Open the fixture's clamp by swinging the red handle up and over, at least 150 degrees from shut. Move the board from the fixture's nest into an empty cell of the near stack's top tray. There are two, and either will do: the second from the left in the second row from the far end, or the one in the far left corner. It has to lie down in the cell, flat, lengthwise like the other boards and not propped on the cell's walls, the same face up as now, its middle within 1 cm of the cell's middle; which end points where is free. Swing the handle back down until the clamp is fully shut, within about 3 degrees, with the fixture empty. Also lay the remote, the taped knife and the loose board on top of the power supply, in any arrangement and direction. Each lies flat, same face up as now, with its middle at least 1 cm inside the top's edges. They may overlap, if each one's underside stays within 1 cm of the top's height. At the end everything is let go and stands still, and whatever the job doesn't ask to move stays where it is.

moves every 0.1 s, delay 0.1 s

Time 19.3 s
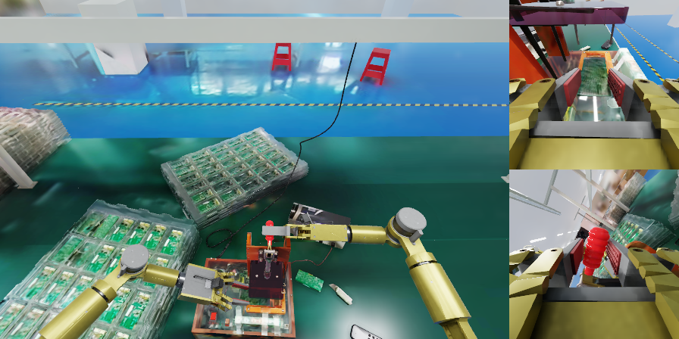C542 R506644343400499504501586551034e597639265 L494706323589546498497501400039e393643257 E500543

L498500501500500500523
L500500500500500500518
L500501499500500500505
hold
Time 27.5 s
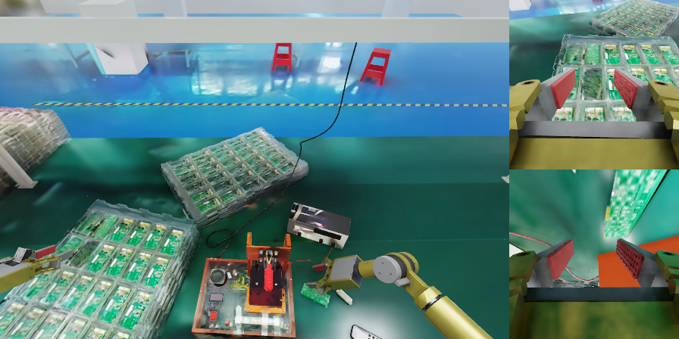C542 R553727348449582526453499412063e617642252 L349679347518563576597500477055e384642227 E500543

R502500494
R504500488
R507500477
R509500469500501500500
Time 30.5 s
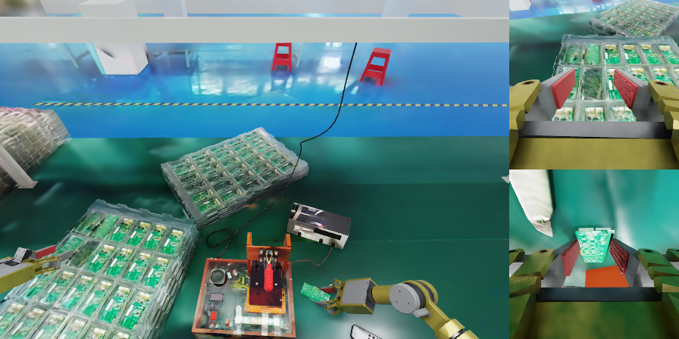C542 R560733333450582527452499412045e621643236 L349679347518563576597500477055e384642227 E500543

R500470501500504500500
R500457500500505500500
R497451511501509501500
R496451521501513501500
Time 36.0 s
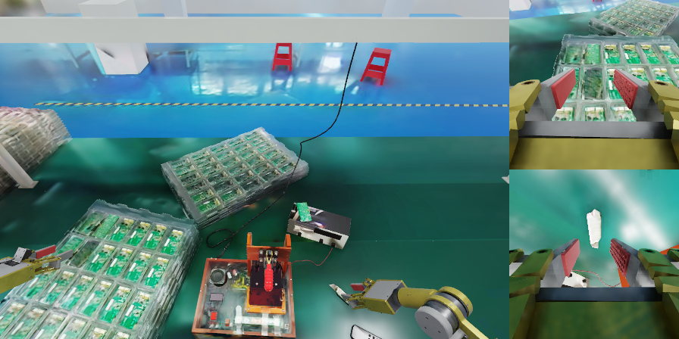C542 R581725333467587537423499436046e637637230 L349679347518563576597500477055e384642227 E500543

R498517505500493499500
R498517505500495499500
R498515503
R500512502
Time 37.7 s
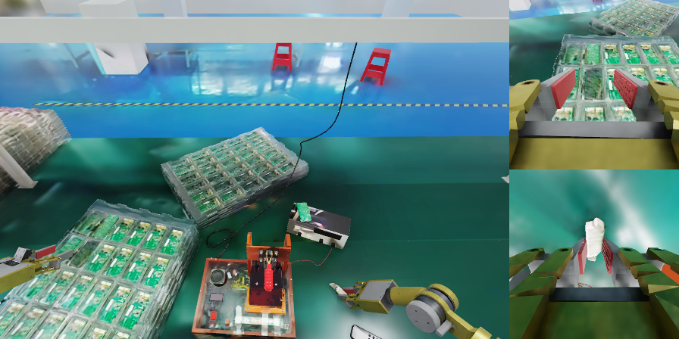C542 R580730336465587535428499430022e637637235 L349679347518563576597500477055e384642227 E500543

R498461505501505500500
R494455516500509501500
R491456525500513501490
R485465539501518500490e448518519
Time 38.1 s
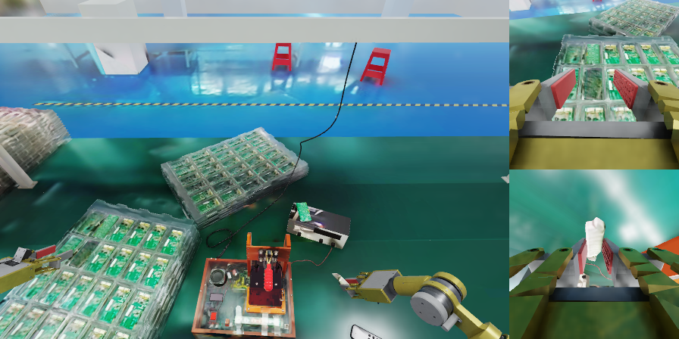C542 R579713342471588539419499441022e630639238 L349679347518563576597500477055e384642227 E500543

R481474550501522500504e433518529
R477477554501523501500
R476479555501522502500
R481483555500522501500
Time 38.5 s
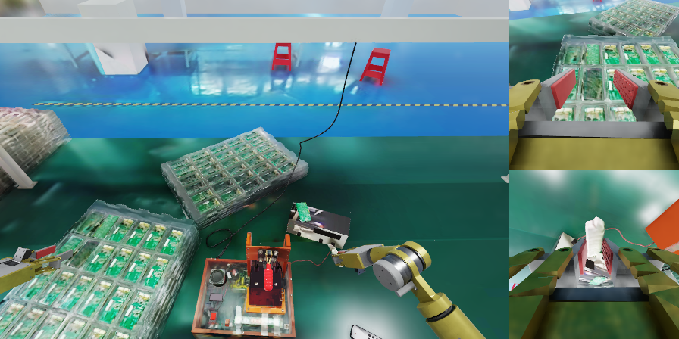C542 R572704364486587547404500473022e607643252 L349679347518563576597500477055e384642227 E500543

R484484558500521500500
R488493558500517500500
R495497560501515500500
R501501550500511500500e497474548
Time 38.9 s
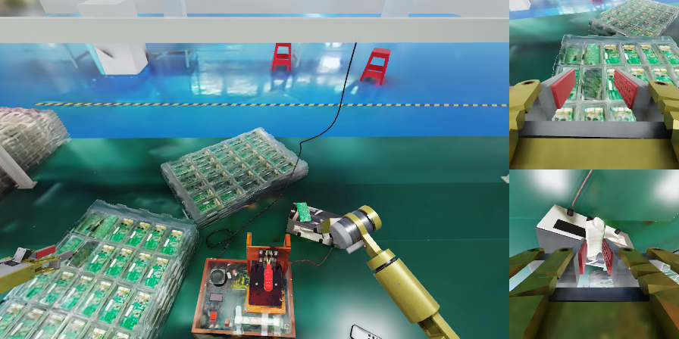C542 R568701389501587549400500502022e592636273 L349679347518563576597500477055e384642227 E500543

R504503541500508500500e506474543
R505505528500505499500
R503506516500502499500
R501507509
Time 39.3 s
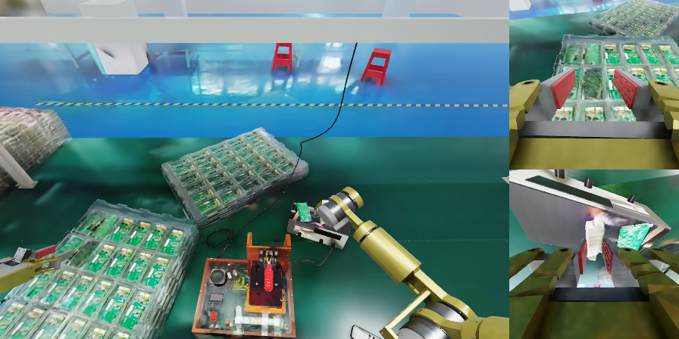C542 R569703402505587549400500510022e592628286 L349679347518563576597500477055e384642227 E500543

R501509505e511494509
R501505502e511496507
R502501501
R500500500
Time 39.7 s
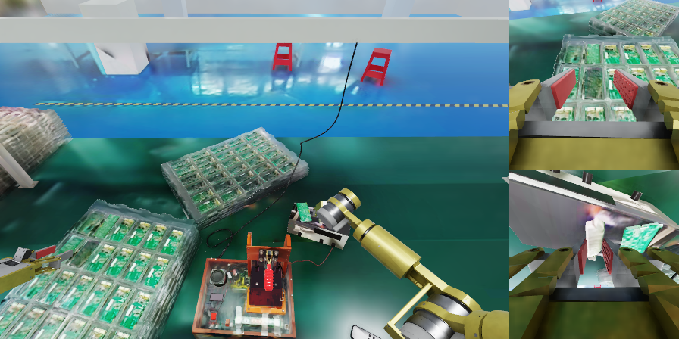C542 R569706403505587549401500510022e593627289 L349679347518563576597500477055e384642227 E500543

hold
R500500500500501500514
R500500500500501500514
R500500500500500500511
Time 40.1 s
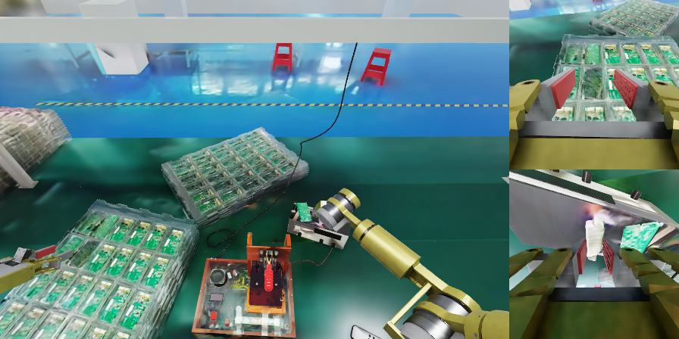C542 R569706403505587549401500511032e593627289 L349679347518563576597500477055e384642227 E500543

hold
hold
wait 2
R500494497
R500487494
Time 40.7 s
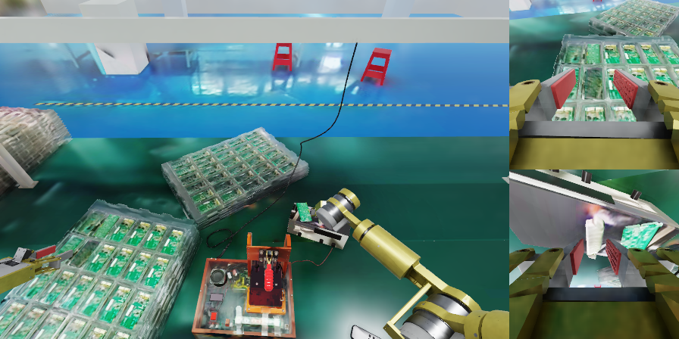C542 R569704402505587549401500511034e594628288 L349679347518563576597500477055e384642227 E500543

R501482484500497500534
R503478475499494500534e523514484
R508490460499487500524e538520472
R515501448499480499506
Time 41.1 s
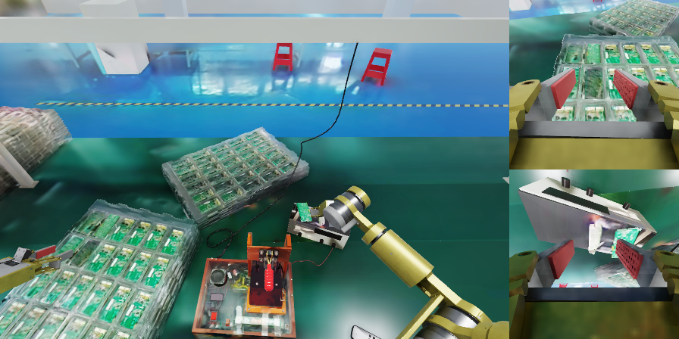C542 R570696392499587549400500499067e603632280 L349679347518563576597500477055e384642227 E500543

R517504443499479499500
R518507441498478499500
R519507441498478499500
R518505442499479499500e542502455
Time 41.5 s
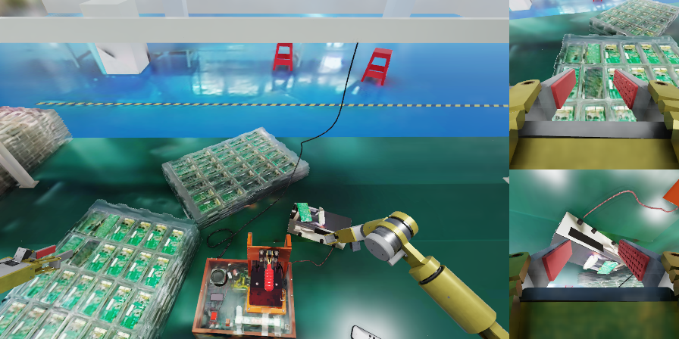C542 R576698366484588544406500465068e623637262 L349679347518563576597500477055e384642227 E500543

R518506442498479498500e538497456
R518506442498479499500
R519511443498479499500
R520515445498480498500
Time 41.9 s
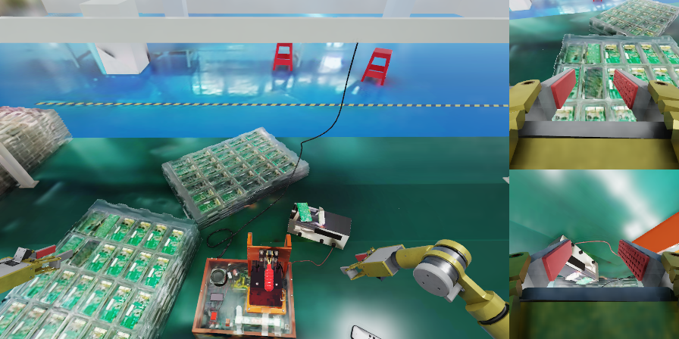C542 R583701341472590534423500436068e641634244 L349679347518563576597500477055e384642227 E500543

R518522445498482499500e529483461
R519528446498484498500e523483461
R515530445498487499500
R514530445499488499500
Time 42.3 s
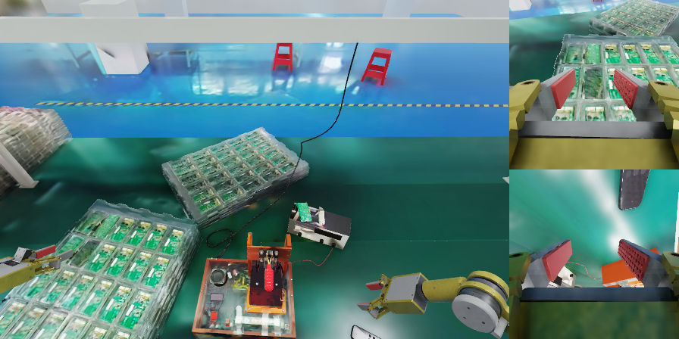C542 R589711319465590525442500418068e653627229 L349679347518563576597500477055e384642227 E500543

R512530449498490499500
R509526458498492499500e504491476
R507518472499495500500e500495483
R504511484499497500500
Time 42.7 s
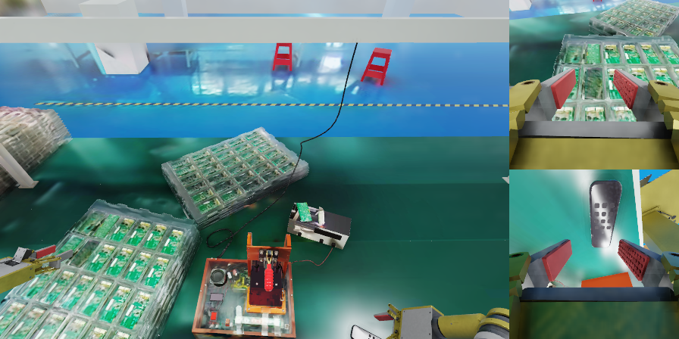C543 R593722301462591519453499412068e658621219 L349679347518563576597500477055e384642227 E500543

R503506491
hold
hold
hold
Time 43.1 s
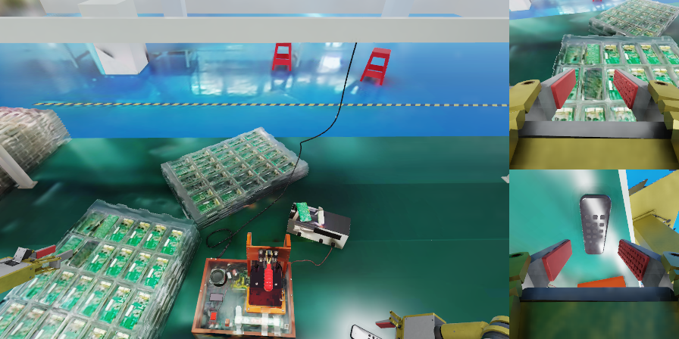C543 R594723300463591518454499411068e657621218 L349679347518563576597500477055e384642227 E500543

hold
R498507502
R495515503
R494518502
R494519502
R496516502
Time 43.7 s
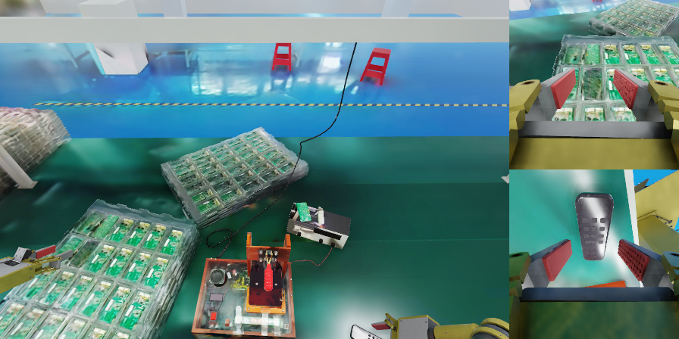C542 R592730300463591518454499411068e655624219 L349679347518563576597500477055e384642227 E500543

R498512502
R499506501500500500470
R499501500500500500469
R500500500500500500479
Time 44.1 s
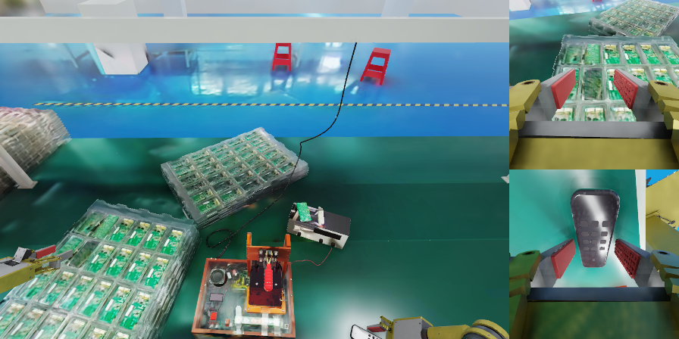C542 R591734301463591518454499411045e653625220 L349679347518563576597500477055e384642227 E500543

R500500500500500500493
R500500500500500500493
R500500500500500500493
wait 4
R499494504500501500490
R499488508500502500490
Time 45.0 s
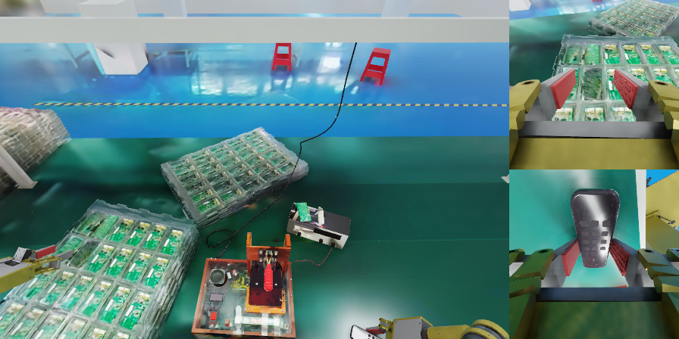C542 R591733301463591518454499411045e653626220 L349679347518563576597500477055e384642227 E500543

R498477519500506500490
R497467527500510500490
R494466539501514501490
R493468547501517501490
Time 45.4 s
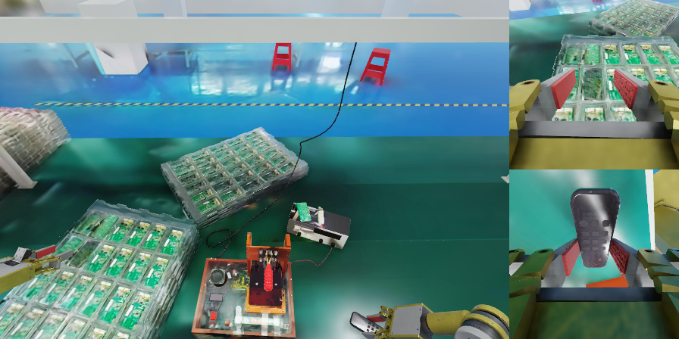C542 R590721312466591523441498419045e648629224 L349679347518563576597500477055e384642227 E500543

R492472555501520500490e460528523
R491477559501521500490e451530530
R488478560501522501490
R490478560501522500490
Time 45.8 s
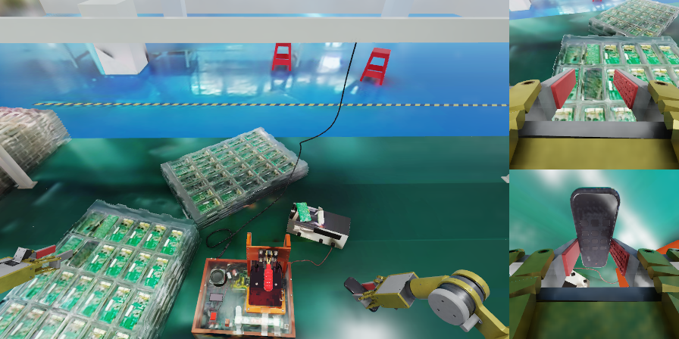C542 R588711336476591533418499443045e632639236 L349679347518563576597500477055e384642227 E500543

R489477560501522501490
R490477560501522501490e448507546
R491479561501522500490e447500549
R490482560501522501490
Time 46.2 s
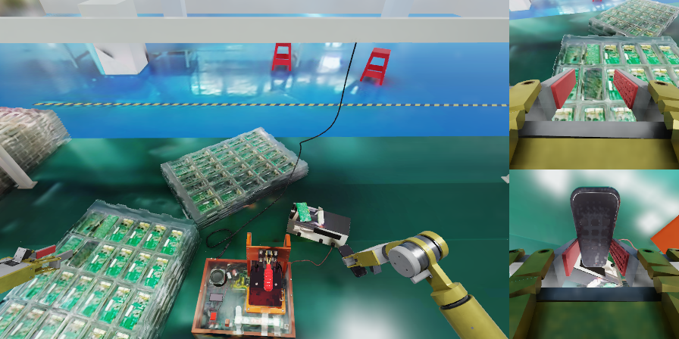C542 R585703362489591539403500474045e613641256 L349679347518563576597500477055e384642227 E500543

R494491560501520501490
R500496562501518500490
R503502551499514500490
R503503544500512500490
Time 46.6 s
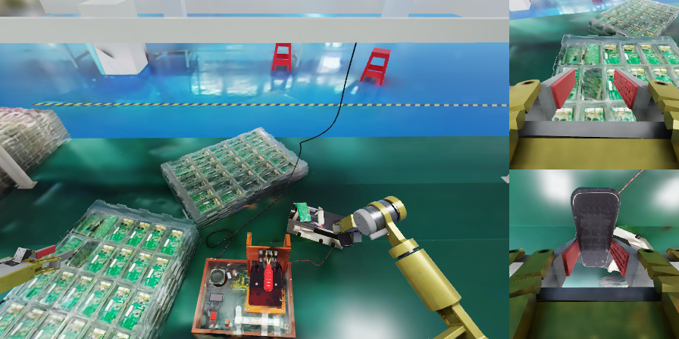C542 R584702386500591541400500501045e600635275 L349679347518563576597500477055e384642227 E500543

R503507529500508499490
R502508516499504499490e504488518
R502507510e509493511
R502509505
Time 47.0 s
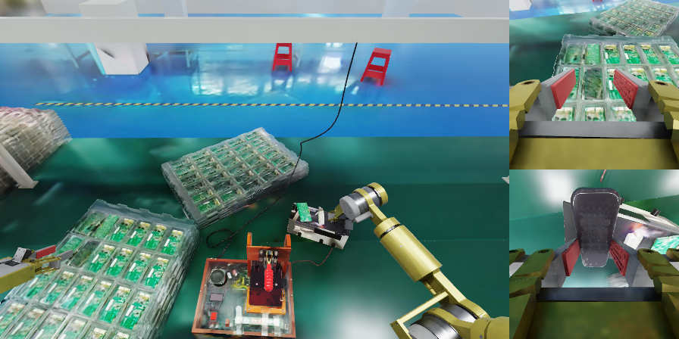C542 R585704396504591541401500510045e598629285 L349679347518563576597500477055e384642227 E500543

R501506501
hold
hold
hold
